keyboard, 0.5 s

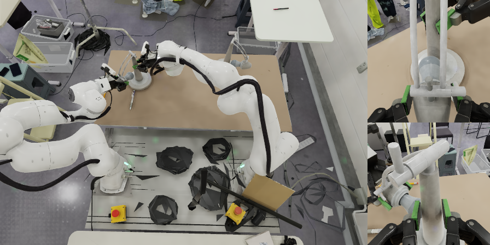R -275 964 850, -93 35 9, 10 0 100, 33. L -350 1022 778, 52 53 67, 78 2 -62, 61. Camera 1123, 1 90 43, 100 -2 0

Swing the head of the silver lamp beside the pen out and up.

R> a2 s1 x18 L> a30 r42 s29 k9 j10 x17
